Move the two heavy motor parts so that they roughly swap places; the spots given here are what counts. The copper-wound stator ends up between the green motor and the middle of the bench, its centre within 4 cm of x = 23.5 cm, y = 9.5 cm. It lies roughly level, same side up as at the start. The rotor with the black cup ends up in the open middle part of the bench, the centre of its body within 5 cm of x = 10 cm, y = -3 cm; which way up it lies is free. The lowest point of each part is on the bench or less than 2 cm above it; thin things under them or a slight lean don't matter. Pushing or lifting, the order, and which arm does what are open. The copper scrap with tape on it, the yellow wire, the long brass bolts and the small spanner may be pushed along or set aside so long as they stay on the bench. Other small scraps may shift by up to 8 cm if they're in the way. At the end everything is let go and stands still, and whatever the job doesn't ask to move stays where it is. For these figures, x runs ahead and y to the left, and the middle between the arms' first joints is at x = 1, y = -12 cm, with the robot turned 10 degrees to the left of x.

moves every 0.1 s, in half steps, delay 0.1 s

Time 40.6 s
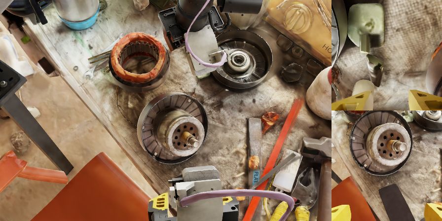C564 R507637282491560579599499512061 L506659363490598515409497460029

L516528513504514489500
L527534520504520483500
L528532518504520483500
L533526515504516483500
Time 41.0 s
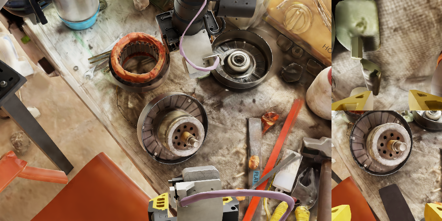C564 R507637282491560579599499512061 L506664365494599516406500466029

L528522508503512487500
L519522505504508492500
L515520503502504493500
L513522503502502496500
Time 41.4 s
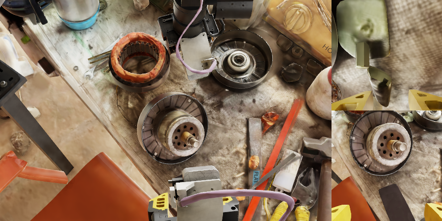C564 R507637282491560579599499512061 L507667366497599517405503469029

L510522502
L510522502
L505520503
L504518502
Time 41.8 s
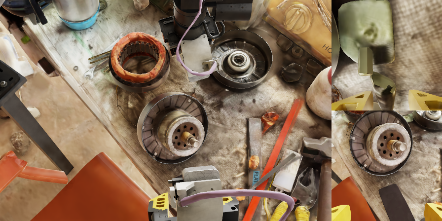C564 R507637282491560579599499512061 L508669366499599517405505470029

L504516502
L504514502
L504514502
L503514500
L503512500
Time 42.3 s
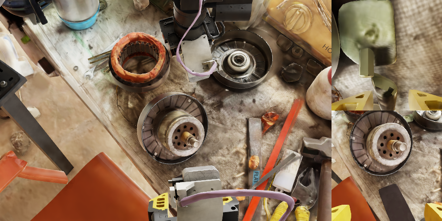C564 R507637282491560579599499512061 L508669366500598517405505470029

L501512502
L500512500
L499512498
L499512498
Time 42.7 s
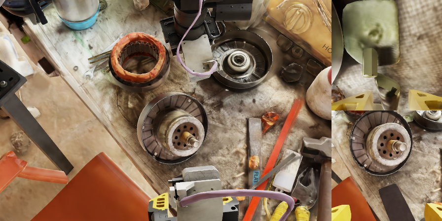C564 R507637282491560579599499512061 L508669367500598518405506470029

L499510498
L500506500
hold
hold
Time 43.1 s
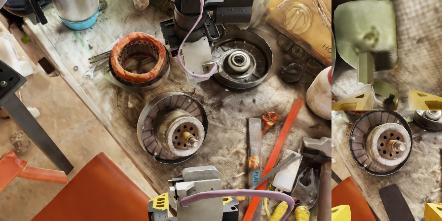C564 R507637282491560579599499512061 L508671367499598518405505470029

hold
L502498496
L502498493
L502500493499500498495
L503500495499500498495
L502498496500500500492
L502498496500500500492
L500498497500500500492
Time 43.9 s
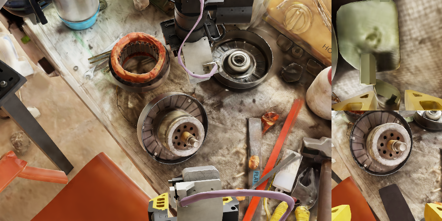C564 R507637282491560579599499512061 L508671367499598518405505470021

L500498497500500500492
L500498497500500500495
L500498497500500500495
L499484496500500500506
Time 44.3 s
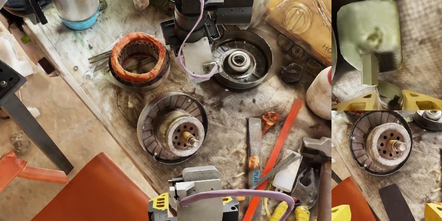C564 R507637282491560579599499512061 L508671367499598518405505470019

L495470494
L494458487499498498500
L492448481496496498500
L493448467486486499500
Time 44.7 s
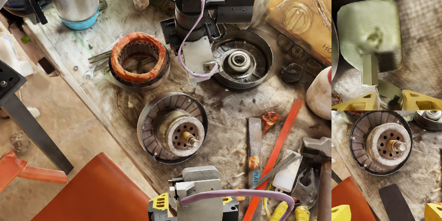C564 R507637282491560579599499512061 L508670366499598518405504470019

L494450455476476496500
L497458443468466495500
L496468436463462496500
L505474428468468495500
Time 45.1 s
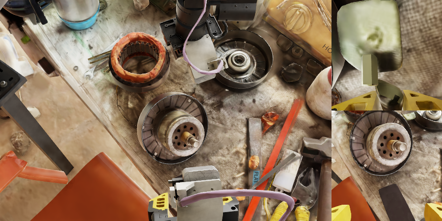C564 R507637282491560579599499512061 L508666360497600508409500458019

L513478422475474495500
L520488424481480495500
L523500427483482496500
L515516449487486500500
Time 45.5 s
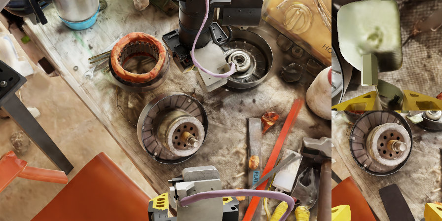C564 R507637282491560579599499512061 L512664350500600499414500449019

L507524468490490500500
L503520482493492501500
L505516488495494497500
L504512489496496498500
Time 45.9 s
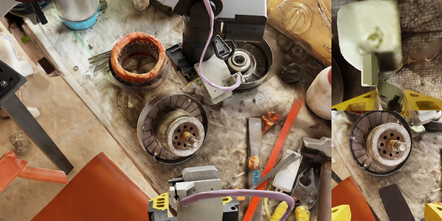C564 R507637282491560579599499512061 L512667347499600497416497446019

L500512490
L498508491
L498504491
L498504491
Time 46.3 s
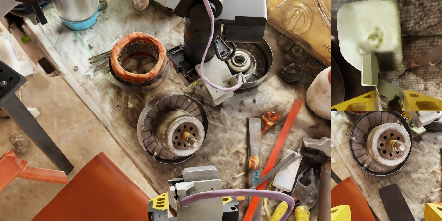C564 R507637282491560579599499512061 L512668347499600497416498446019

L497504490
L497504490
L496502493
L499498496
hold
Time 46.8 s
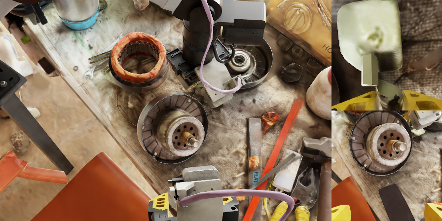C564 R507637282491560579599499512061 L512669346499600495416497445019

hold
L501496502
hold
L501496502
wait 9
L501500502499500498514
L500502500499500498510
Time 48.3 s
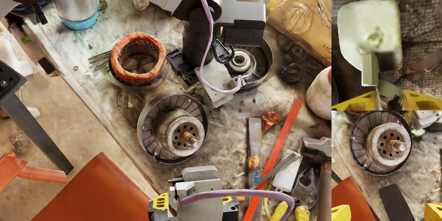C564 R507637282491560579599499512061 L512669346499600495416496445022

L502502499499500498506
hold
L498486501
L497472503
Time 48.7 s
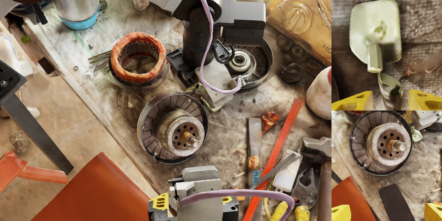C564 R507637282491560579599499512061 L512669346499600495416497445029

L494440505
L494408505
L476390512497504497495
L451386519493506495495
L418412529489510493489
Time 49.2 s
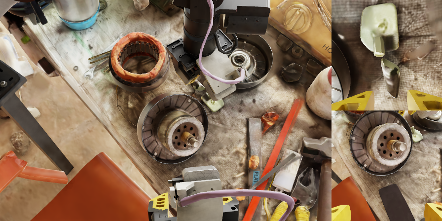C564 R507637282491560579599499512061 L511657346502600494416498446025

L393442534485512494491
L387470533484516493488
L402480529481518487493
L426494520483520483494
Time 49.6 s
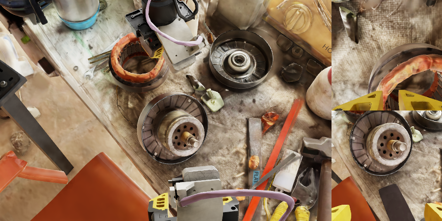C564 R507637282491560579599499512061 L491650353500599487414493449009

L439502514483518483500
L473524502487516485500
L495542491493512488500
L513554484494508489500
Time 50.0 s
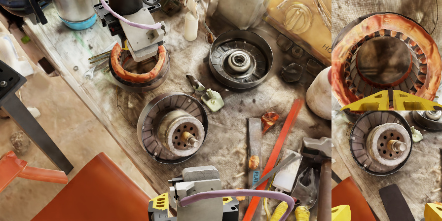C564 R507637282491560579599499512061 L481652355503598480411494454004

L517558483497506490500
L517552486498504494500
L516544484499504496500
L518532490
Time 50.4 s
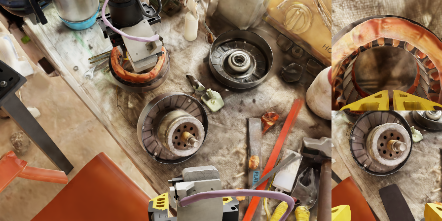C564 R507637282491560579599499512061 L483658354506598480411497455004

L517524496
L527518504
L539514509
L553508514
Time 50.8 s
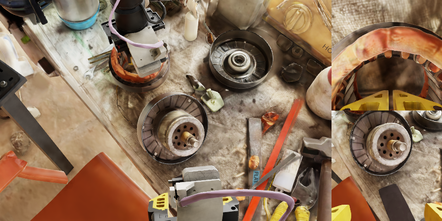C564 R507637282491560579599499512061 L484660353505598479410495456003

L565506522
L574508530504500492500
L581508532504500489500
L582508533505500488500
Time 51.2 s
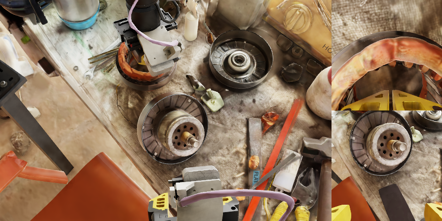C564 R507637282491560579599499512061 L489660353501597477411491456003

L578508532505502488500
L568508529504502489500
L560510528505502491500
L549510525505502491500
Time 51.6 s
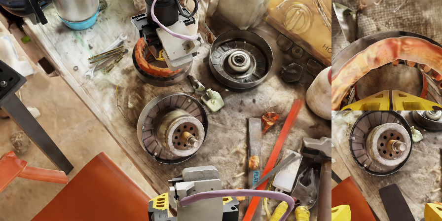C564 R507637282491560579599499512061 L497660355502597476410492456003

L542512522505500491500
L535514520505500491500
L532514520505500491500
L532514520505500491500
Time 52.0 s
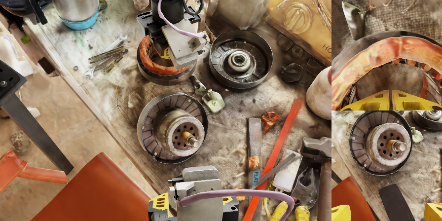C564 R507637282491560579599499512061 L499660356502597476410491457003

L534514519505500491500
L531514519505500491500
L528512518505500491500
L526512515505500491500
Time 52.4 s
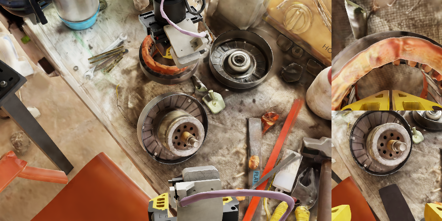C564 R507637282491560579599499512061 L500660357503597476410492457002

L521508513505500493500
L516504510505500493500
L512502508503500495500
L507500505
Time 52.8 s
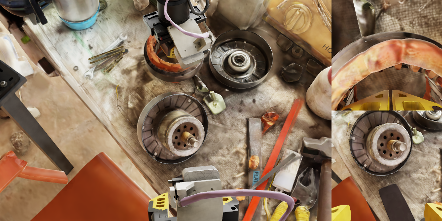C564 R507637282491560579599499512061 L503662358505597478410495457002

hold
hold
hold
hold
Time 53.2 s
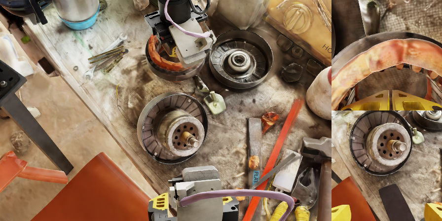C564 R507637282491560579599499512061 L503662358506597479410496457002

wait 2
L492490499
L487480497
L483456501
L477434506
L472400513
L466370518
L462366516
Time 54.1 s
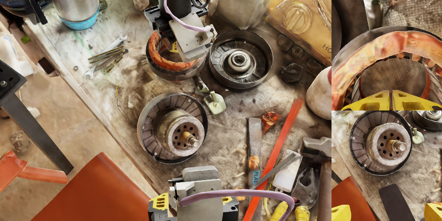C564 R507637282491560579599499512061 L504657361508598479410498456003

L448378506498502507500
L434416489494504515500
L432442481494504521500
L437462477492504519500
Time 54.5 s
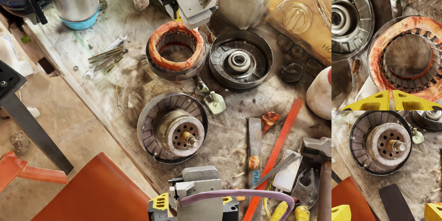C564 R507637282491560579599499512061 L505642365514597482411505455003

L445466478493502516500
L451472478493502514500
L454472479493502514500
L457472479495502512500
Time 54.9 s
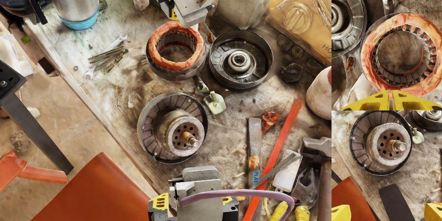C564 R507637282491560579599499512061 L504641365511598481410502456003

L457472479493502511500
L461472481495502509500
L468478483495502509500
L474490485495502509500
